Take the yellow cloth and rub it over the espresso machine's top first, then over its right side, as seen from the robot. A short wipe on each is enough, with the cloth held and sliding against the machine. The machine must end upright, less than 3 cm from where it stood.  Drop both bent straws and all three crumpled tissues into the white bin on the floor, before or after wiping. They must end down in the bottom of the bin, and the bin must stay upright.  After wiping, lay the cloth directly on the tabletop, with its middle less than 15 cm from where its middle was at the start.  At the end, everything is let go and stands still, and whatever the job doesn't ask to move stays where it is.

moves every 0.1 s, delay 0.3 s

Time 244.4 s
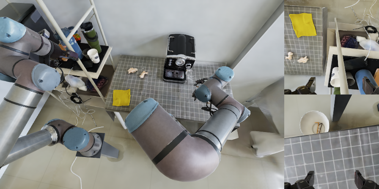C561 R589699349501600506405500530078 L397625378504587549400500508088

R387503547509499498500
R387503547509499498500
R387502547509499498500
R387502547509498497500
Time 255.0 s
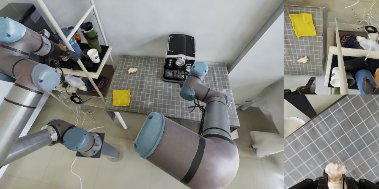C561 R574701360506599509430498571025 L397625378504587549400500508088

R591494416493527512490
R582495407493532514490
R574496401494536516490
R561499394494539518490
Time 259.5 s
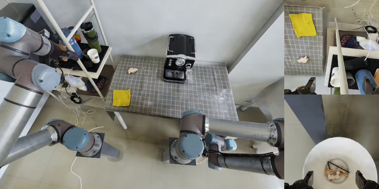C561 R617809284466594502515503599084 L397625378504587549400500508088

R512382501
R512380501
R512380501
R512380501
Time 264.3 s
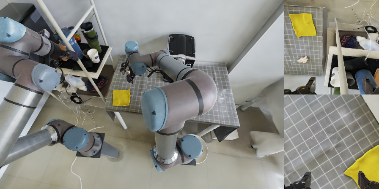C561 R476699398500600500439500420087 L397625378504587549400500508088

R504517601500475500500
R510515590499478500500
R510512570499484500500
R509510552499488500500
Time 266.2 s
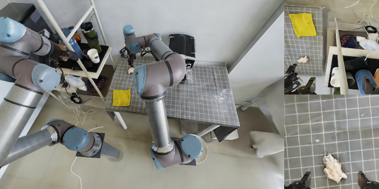C561 R473706443500600500477500403087 L397625378504587549400500508088

R492563502500488500500
R495555501500493500500
R497546500500496500500
R498535500
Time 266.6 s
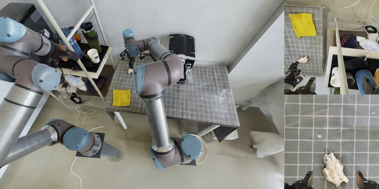C561 R471715444500600500488500401081 L397625378504587549400500508088

R499526499
R499517499
R499511499
R499506499500500500460
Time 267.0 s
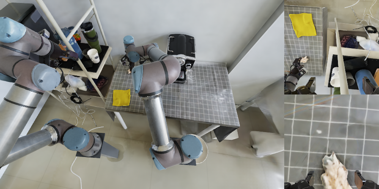C561 R470727444500600500493500400077 L397625378504587549400500508088

R499503499500500500460
R499502499500500500460
hold
R500500500500500500460
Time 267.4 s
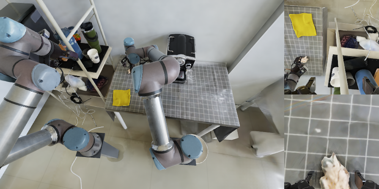C561 R470730444500600500493500400077 L397625378504587549400500508088

R500499500500500500460
R500499500500500500460
R500499500500500500460
R500499500500500500460
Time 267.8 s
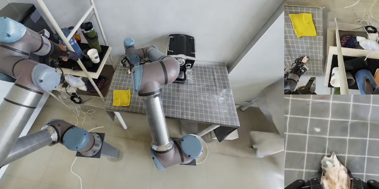C561 R470730444500600500493500400046 L397625378504587549400500508088

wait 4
R500490500
R500481500
R500462501
R500446502
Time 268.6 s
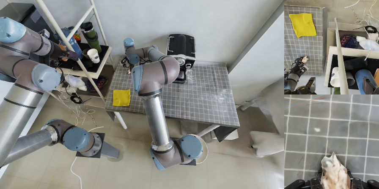C561 R470730443500600500493500400046 L397625378504587549400500508088

R500446501
R500451501
R500465501
R500478501
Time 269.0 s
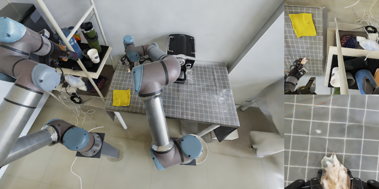C561 R470721444500600500493500400046 L397625378504587549400500508088

R500487501
R500493501
R500496501
R500498501
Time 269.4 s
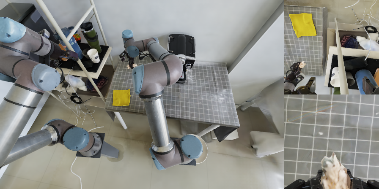C561 R470714443500600500493500400046 L397625378504587549400500508088

hold
hold
hold
hold
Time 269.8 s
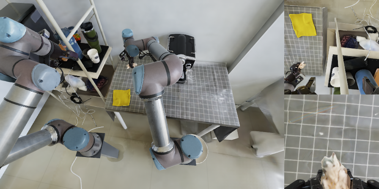C561 R470713444500600500493500400046 L397625378504587549400500508088

R499499493500501500490
R497498485500503500490
R499493462500507500490
R500489442500511500490
R515486423500516500490
R530484410500520500490
R552485409500523500490
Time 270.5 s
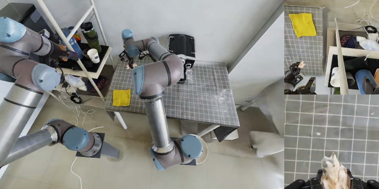C561 R470711439500600500490500401046 L397625378504587549400500508088

R569486411500524500490
R586488420499524500490
R596490426499523500490
R602492432499523500490
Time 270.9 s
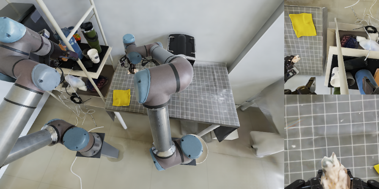C561 R478707418500600500473501404046 L397625378504587549400500508088

R605493435500523500490
R607493437500522500490
R608493438500522500490
R608493438500522500490
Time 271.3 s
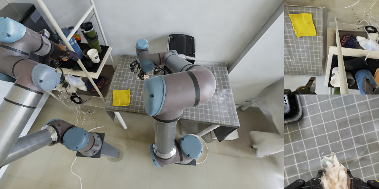C561 R501704401500600500455500411046 L397625378504587549400500508088

R608493438500522500490
R606493436500522500490
R605494434500522500490
R602495430499522500490
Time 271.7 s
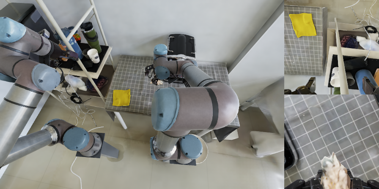C561 R528702387500600500439500420046 L397625378504587549400500508088

R600495427499523501490
R596496422499523502490
R593496418499524503490
R587497414500527507490
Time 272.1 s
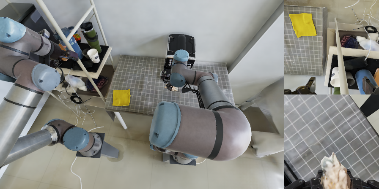C561 R554700371500600501426501433046 L397625378504587549400500508088

R583498410501530512490
R577498406501533516490
R573499403502534518490
R567499400502535519490
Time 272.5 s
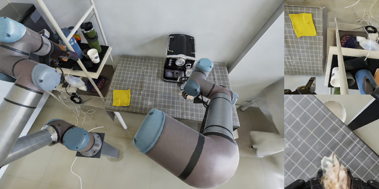C561 R577699352497600500413498450046 L397625378504587549400500508088

R563500397503535520490
R558500395503535520490
R556500393503535520490
R554502393503535520490
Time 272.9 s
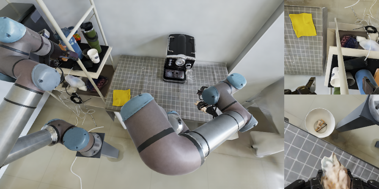C561 R596698328483598504404485476046 L397625378504587549400500508088

R553506392503536521490
R547517399503537522490
R542528407503538522490
R531548423503530517490
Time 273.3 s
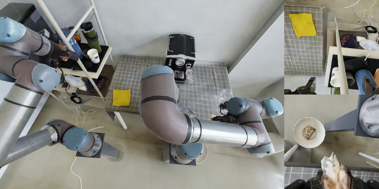C561 R610698303470594513405469504046 L397625378504587549400500508088

R523565437502521512490
R510585458501513507490
R500601474501507504490
R490612491501503502490
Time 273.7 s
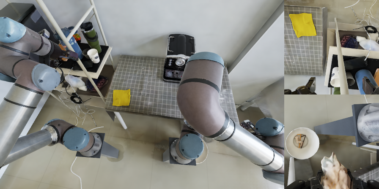C561 R620706282460588525416454529046 L397625378504587549400500508088

R484617502
R480620509
R477620513
R476621515
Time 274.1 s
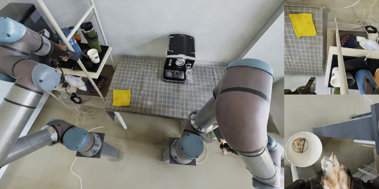C561 R621727276459587528419452533046 L397625378504587549400500508088

R475621516
R475621516
R475621517
R475620517
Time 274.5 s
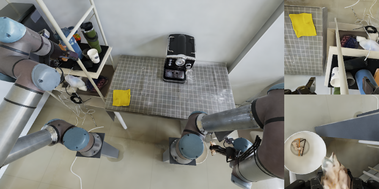C561 R617756277459587528419451533046 L397625378504587549400500508088

R475618517
R477607515
R479596514
R483575512500500501535
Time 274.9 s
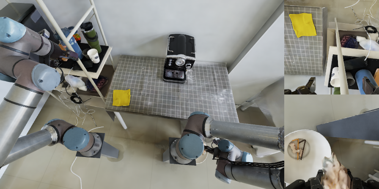C561 R611789281459587528419451533046 L397625378504587549400500508088

R487557509500500501535
R491536507500500501535
R494522505500500501535
R496511503500500501535
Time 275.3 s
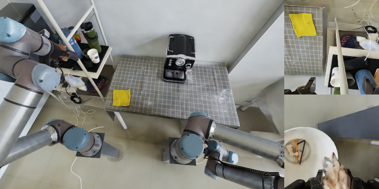C561 R608809284459587528419451533046 L397625378504587549400500508088

R497506502500500500521
R497503502500500500508
R498502501
R498501501
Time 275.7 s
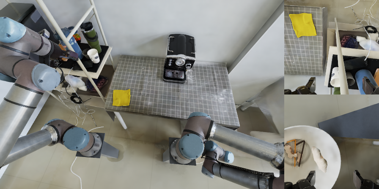C561 R606816285459587528419451533078 L397625378504587549400500508088

hold
hold
hold
hold
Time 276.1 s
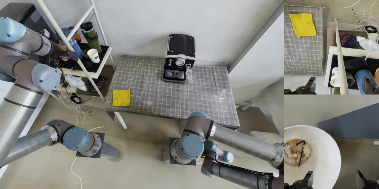C561 R606816285459587528419451533081 L397625378504587549400500508088

hold
R501491499500500500460
R503484498500500500460
R507461495500500500460
R511441493
R515418490500500500460
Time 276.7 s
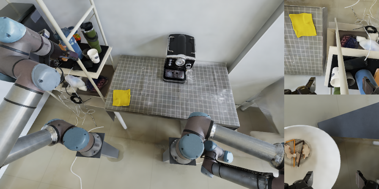C561 R605815285458587528419451533081 L397625378504587549400500508088

R517401488500500500467
R519389487500500500482
R519383487500500500486
R519379487500500500489
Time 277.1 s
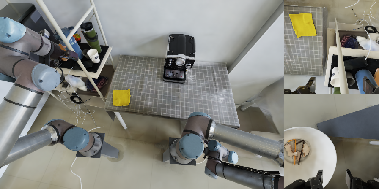C561 R609800283458587528420451533041 L397625378504587549400500508088

R519378487
R518377487
R518376487
R519376487
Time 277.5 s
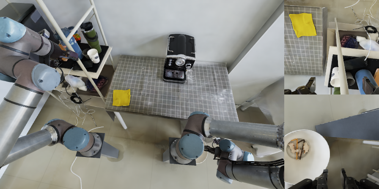C561 R614772280458586528420450533028 L397625378504587549400500508088

R519375487
R517376494
R515376500
R510387517498499497500
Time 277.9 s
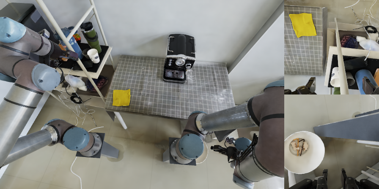C561 R619743276458586528420450533028 L397625378504587549400500508088

R505398533497498495500
R497418556494495488500
R491434575491491483500
R484455593490489479500
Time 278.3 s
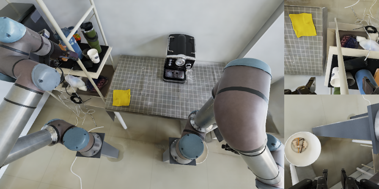C561 R622715277459587527419451533028 L397625378504587549400500508088

R478471605489488477500
R469485612489488477500
R462492614489488476500
R450496611489488476500
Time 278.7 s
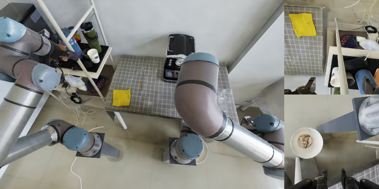C561 R620700296470594518411465530028 L397625378504587549400500508088

R439498607490488476500
R426499598492489481500
R416500591495490485500
R405501580497492490500
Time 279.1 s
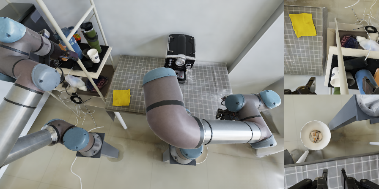C561 R613699320485599507404484524028 L397625378504587549400500508088

R398502572499493494500
R392501562499493497500
R388501555500494498500
R384501547500494499500
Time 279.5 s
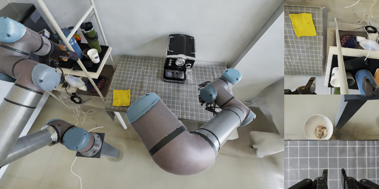C561 R591699345499600500401499515028 L397625378504587549400500508088

R382502542500494499500
R380502539500495500500
R379502537500495500500
R379502536500495500500
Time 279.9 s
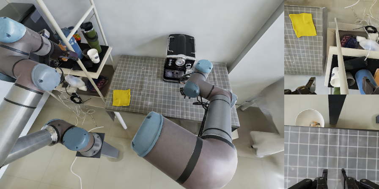C561 R567699356500600500401500511028 L397625378504587549400500508088

R378502536501495500500
R378503536501495500500
R377503535501494500500
R377503535501494500500
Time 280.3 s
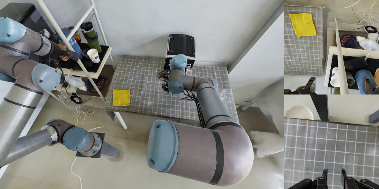C561 R535700367500600499400500506028 L397625378504587549400500508088

R377503535500494500500
R378503535500495500500
R380503535500495500500
R391503531500496500500
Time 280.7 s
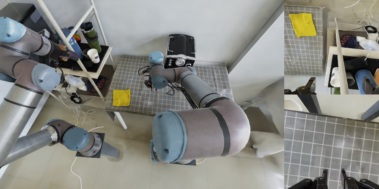C561 R507701376500600500400500501028 L397625378504587549400500508088

R402503527500496500500
R424502521500497500500
R442502515
R462501510
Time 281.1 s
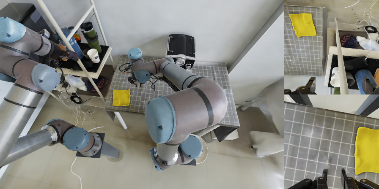C561 R479701384500600500400500497028 L397625378504587549400500508088

R477500506
R488500503
R494500501
R497499501
